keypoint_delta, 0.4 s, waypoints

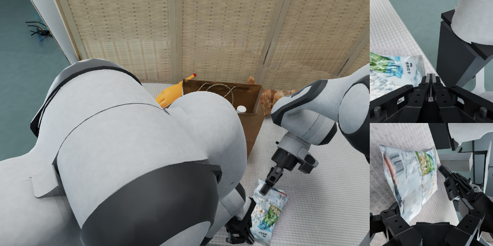R 287 720 291, -53 56 -63, -36 -83 -43, 85. L 227 767 157, 58 71 -40, -57 0 -82, 2. Camera 789, 2 78 63, 100 -3 0

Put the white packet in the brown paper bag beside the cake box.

R501476475503506503500499496 L500500500503500504497500496
